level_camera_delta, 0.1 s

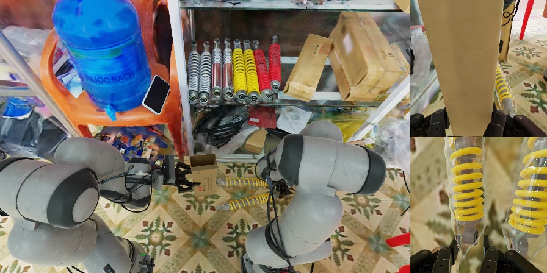R 359 1108 405, 6 96 -27, -15 28 95, 38. L -44 970 426, 90 41 12, 13 1 -99, 53. Camera 1143, -1 83 56, 100 1 0

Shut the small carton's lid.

R491481501501500502506 L497507498499500502459
